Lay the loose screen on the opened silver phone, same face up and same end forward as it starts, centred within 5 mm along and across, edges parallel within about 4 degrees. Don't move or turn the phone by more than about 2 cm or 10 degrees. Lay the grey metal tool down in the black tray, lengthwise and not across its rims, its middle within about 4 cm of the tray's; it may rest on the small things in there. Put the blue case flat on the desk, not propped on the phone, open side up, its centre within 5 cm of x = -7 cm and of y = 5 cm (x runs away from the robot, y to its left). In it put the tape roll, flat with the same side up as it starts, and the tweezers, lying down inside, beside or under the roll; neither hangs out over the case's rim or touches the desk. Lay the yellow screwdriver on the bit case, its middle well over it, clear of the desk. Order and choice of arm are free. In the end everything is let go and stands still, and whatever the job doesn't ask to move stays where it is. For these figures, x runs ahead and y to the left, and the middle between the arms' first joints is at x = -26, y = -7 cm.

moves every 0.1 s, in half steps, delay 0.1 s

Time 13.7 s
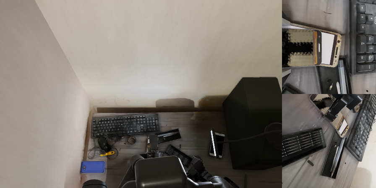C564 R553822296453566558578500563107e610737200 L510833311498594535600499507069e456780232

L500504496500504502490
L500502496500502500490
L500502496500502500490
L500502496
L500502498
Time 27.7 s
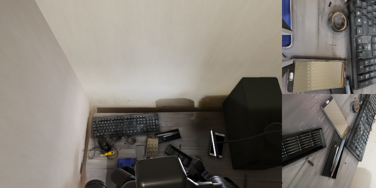C564 R553822296453566558577500563107e610737200 L492826302503588548600497499043e453772207

L484504538512500495500e490502505
L482502542512500495500e491504507
L479500548514502495500e491504509
L475498551516504494500e489504507
L473496553518506494500e487504507
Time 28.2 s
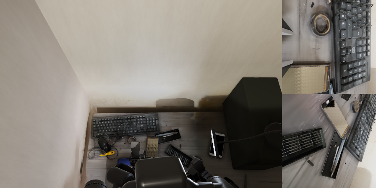C564 R553822296453566558577500563107e610737200 L489826313509582557600492497043e451772209

L471492555520508496500e487504507
L471488557520510496500e487504509
L471484555520512496500e487504509
L469480553522516498500e485504510
L471480549522520500500e483504510
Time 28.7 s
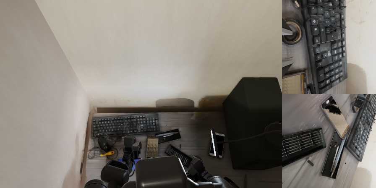C564 R553822296453566558577500563107e610737200 L483823327520570569598488484043e448773211

L472478543520522502500e483504512
L473478537518524504500e485504511
L475478531517526506500e485504511
L476480524515530509500e485504511
L477482516513532511500e483502512
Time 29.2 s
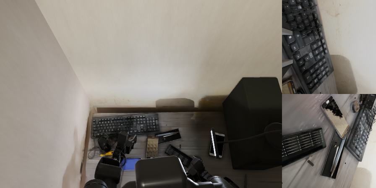C564 R553822296453566558577500563107e610737200 L478817336536558573591495460043e444774213

L479488508509532511500e483502512
L478494498507534513500e485502511
L477498492504534516500e485502510
L474506484500532516500e485502511
L474506480498534518500e485502511
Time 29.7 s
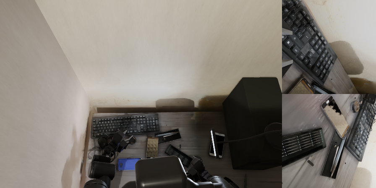C564 R553822296453566558577500563107e610737200 L473815335551559563574507433043e440775216

L469512473494532519500e485500510
L467514471492530519500e485500510
L464518465490530519500e487500509
L462518463488528519500e489500509
L458518464486524519500e489500509
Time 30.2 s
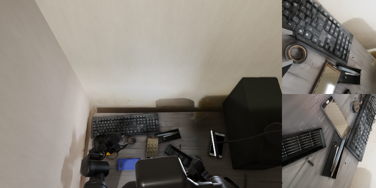C564 R553822296453566558577500563107e610737200 L466818326556572541549511414043e437775219

L461516466486522517500e489500507
L461516466485518515500e489500507
L463514467487516515500e490500505
L465510471487514513500e492500505
L469508475489512511500e494500505
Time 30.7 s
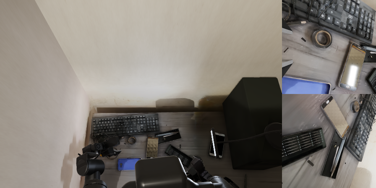C564 R553822296453566558577500563107e610737200 L457822317551584521531505405043e434775220

L474506480491508509500e494500505
L481506486493506507500e496500502
L489502493496504504500e498500502
L494502497e498500500
L498500498
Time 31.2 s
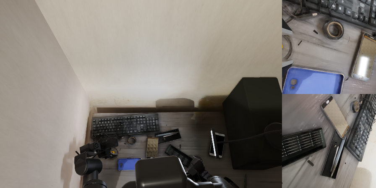C564 R553822296453566558577500563107e610736200 L453823313547587512525500403043e433775221

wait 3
R515500492500506500500
R529502487498510500500
R563504470496522498492
R593504461496530498492
R609508447494534499486
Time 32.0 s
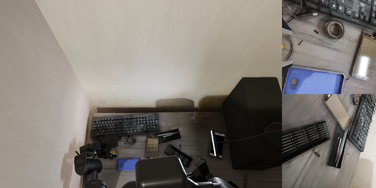C564 R561821293459567562584501555103e608732195 L453823313547588512525500403043e433775221

R617506444494536497491
R619506442494536497487
R619506444494536499491
R617506444494538499488
R617504444496538496492
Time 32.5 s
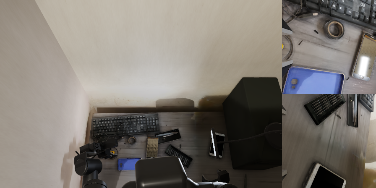C564 R589822280480569569597502526085e600720185 L453823313547588512525500403043e433775221

R615504445496536496488
R617504446494536499491e495476492
R617502446494536499487e506478499
R615504445494534497491
R609504447496534496489
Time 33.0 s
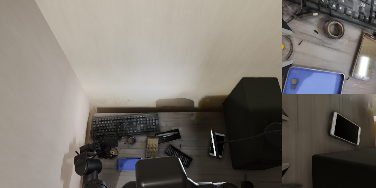C564 R618823267503572569600502493068e596714182 L453823313547588512525500403043e433775221

R606502452496532496492
R575500467498522498493e517490506
R550498479500514498500e523488508
R521502486498506500500
R505504493
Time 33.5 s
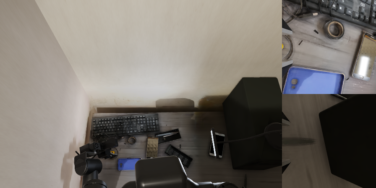C564 R638823259518574565596500473057e598713183 L453823313547588512525500403043e433775221

hold
hold
R501508506500500500491
R501514514500500500491
R503526528500498500476
R504534538500496500480
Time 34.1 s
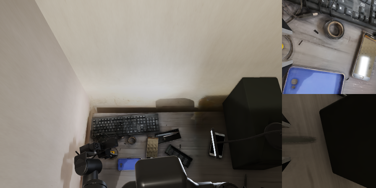C564 R638825260519574565596500472047e599715183 L453823313547588512525500403043e433775221

R501532532500496500487
R502524520
R501518508
R501512506
R500506504500500500469
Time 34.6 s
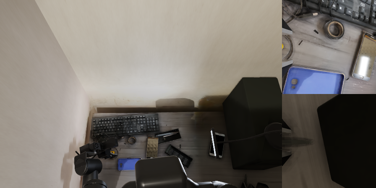C564 R639831265517574565597500474031e601721186 L453823313547588512525500403043e433775221

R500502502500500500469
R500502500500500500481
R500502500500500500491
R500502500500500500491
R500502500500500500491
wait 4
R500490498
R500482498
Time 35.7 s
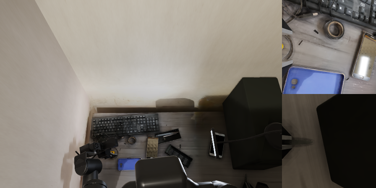C564 R639832266517574565597500474009e602722187 L453823313547588512525500403043e433775221

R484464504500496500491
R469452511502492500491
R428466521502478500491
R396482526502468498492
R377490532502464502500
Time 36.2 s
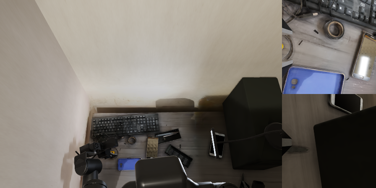C564 R628825268510574566599499485000e602715185 L453823313547588512525500403043e433775221

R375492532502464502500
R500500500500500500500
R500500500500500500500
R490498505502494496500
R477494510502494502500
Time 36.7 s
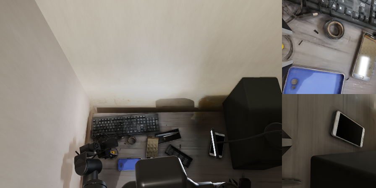C564 R614825271500574567600499501000e603714186 L453823313547588512525500403043e433775221

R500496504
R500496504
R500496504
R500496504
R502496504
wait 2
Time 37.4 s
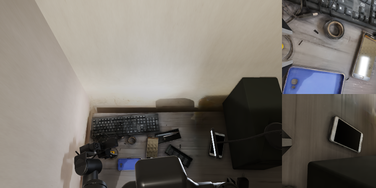C564 R613825272499574567600499502000e603714186 L453823313547588512525500403043e433775221

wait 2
R510500495500504500514
R521500490500510500508
R550500477500520500522
R571500467500528500516
R581502460500532498530
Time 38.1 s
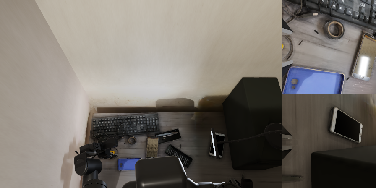C564 R619824270505574568600500492016e602714185 L453823313547588512525500403043e433775221

R579502460500532498521
R558500472500522500519
R539500484500514500510
R517500492500506500506
R506502495e508496503
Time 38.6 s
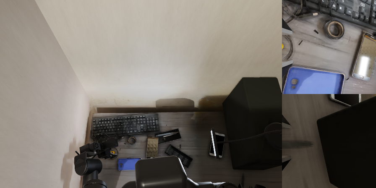C564 R633824263518574565596500473046e598714183 L453823313547588512525500403043e433775221

Re508496503
R500502496
hold
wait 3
R504508504498502500491
R505516508498502500491
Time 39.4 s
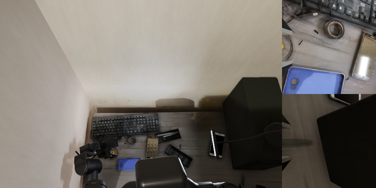C564 R634825263518574565596500473047e600714184 L453823313547588512525500403043e433775221

R506524518500500500481
R506532520500498500485
R506528518500498500490
R501522514
R501516510
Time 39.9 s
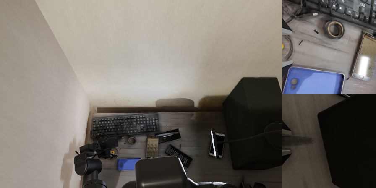C564 R635831265519574564596500472027e601719186 L453823313547588512525500403043e433775221

R501512508
R501506506500500500474
R498502502500500500474
R498504498498500500484
R498500498498500500492
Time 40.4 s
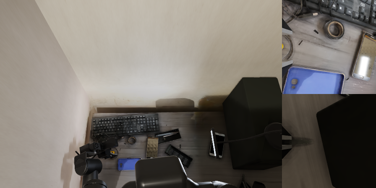C564 R635832267519574565596500472009e602721187 L453823313547588512525500403043e433775221

R498500500500500500492
R498500500500500500492
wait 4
R498496500
R498492500
R502492500
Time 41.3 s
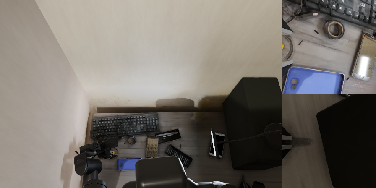C564 R635832267519574564596500472009e602721187 L453823313547588512525500403043e433775221

R504496500
hold
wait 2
R500492500
R500484500
R488472503500496500492
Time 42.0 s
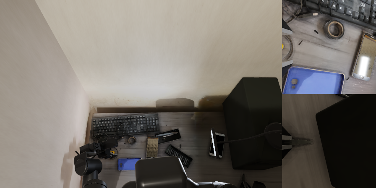C564 R635830267519574564596500472009e602719186 L453823313547588512525500403043e433775221

R476464504500492500492
R433472515500478500492
R398486524500466500492
R376494530500462502492
R374496530502460502492
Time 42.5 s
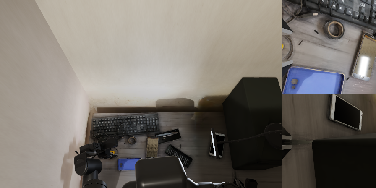C564 R620824271507574567599499490009e603714186 L452823313547588512525500403043e433775221

R374496528502460502492
R374494528500460502492
R372494530500460502492
R372494530502460502492e522524522
R372496528502462502492e520532524
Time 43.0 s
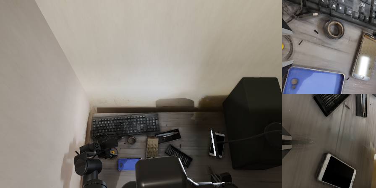C564 R589824277483574565597499526009e610715191 L452823313547588512525500403043e433775221

R372494528502462502492
R370494529502462504492
R370494527502462504492
R370494523502462502492
R370494523502464502492
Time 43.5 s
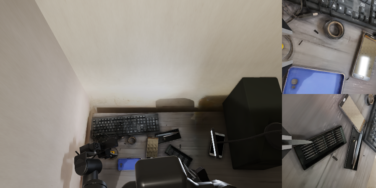C564 R557824283462574556583500556009e615726200 L452823313547588512525500403043e433775221

R370494523502464504492
R368494523502464504492
R367494521504464502492
R365494519504464504492
R365494519502464504492
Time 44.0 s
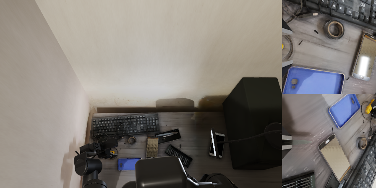C564 R526824286447574541561500580009e614748215 L452823313547588512525500403043e433775221

R369496521502464502491
R369494521502464502491
R369496519502464502491
R373496518504466502492
R379498518504468502491
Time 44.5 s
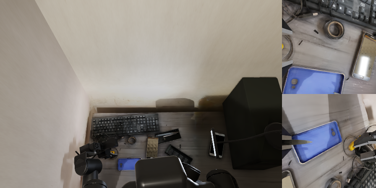C564 R493824289436574521533501595009e599769235 L452823313547588512525500403043e433775221

R413498512502476502491
R445498511502484500491
R476502506502492500491
R490500505
hold
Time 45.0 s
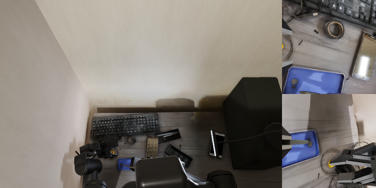C564 R477824291432573512518500598009e587776249 L452823313547588512525500403043e433775221

hold
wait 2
R494506503
R486512503
R476518506
R473524509
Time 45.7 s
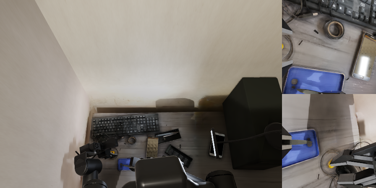C564 R476826291432573512517500599009e586776250 L452823313547588512525500403043e433775221

R482524506
R492520503
R498514500
R498510500
R500506500500500498514
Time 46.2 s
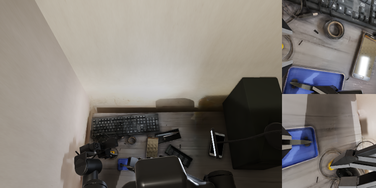C564 R473831292432572512517500599009e583777250 L452823313547588512525500403043e433775221

R502506498498500498507
R502504498
hold
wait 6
R500494500
R500486500
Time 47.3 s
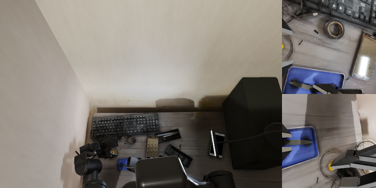C564 R473831292433573511517500599017e583777250 L452823313547588512525500403043e433775221

R512468499
R522452502502504502500
R562464502504512504500
R596478499505518506500
R618492493502520502500
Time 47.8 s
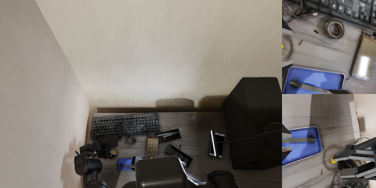C564 R482825292433573515522500597016e590774246 L452823313547588512525500403043e433775221

R616490495502520504500
R616490495502520504500
R620492494502520502500
R620490492502518502500
R620492494502518502500
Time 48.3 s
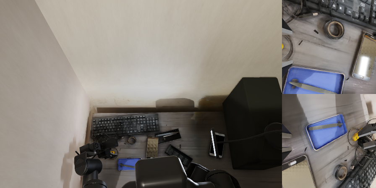C564 R511824290435570528539500592016e612758230 L452823313547588512525500403043e433775221

R620492494502520502500
R620492492502520502500
R622496490500518500500
R622498490500518500500
R622496492502520500500
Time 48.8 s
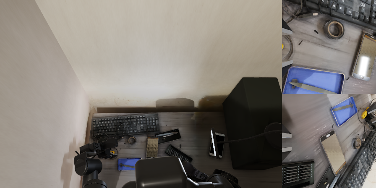C564 R541822289439568540555500584016e627734221 L452823313547588512525500403043e433775221

R622496490502520500500
R614496491500518500500e508436475
R608496492500516500500e497450472
R576494495502512500500
R550496497502508500500
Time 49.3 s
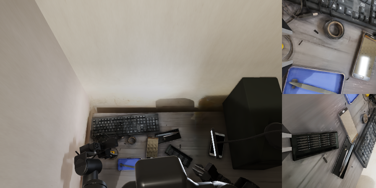C564 R569821288445567550567500574016e630718215 L452823313547588512525500403043e433775221

R520494502
R506496503
R496494504
R494494503
R494494503
R494494505
R496496504
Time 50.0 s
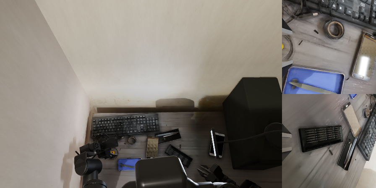C564 R574821287447567551569500572016e629716213 L452823313547588512525500403043e433775221

R498498502
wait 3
L500504500
L500508500
L500514500500500500486e466490499
L500518500500500500486e458486498
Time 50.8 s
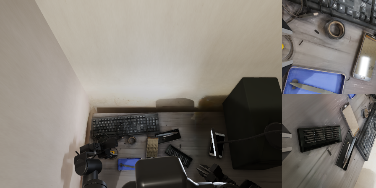C564 R573820287446567552569500572016e629716213 L452824313547587513525501403041e433775221

L497520494498500500486
L502520496498500500493
L500518498
L498518500e482494502
L496516500e480494502
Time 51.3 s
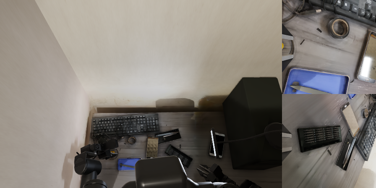C564 R573820287446567552569500572016e629716213 L452829313547588512525500403025e428773221

L496518498
L500514498
L500508500
L500504500500500500483
L500502500500500500483
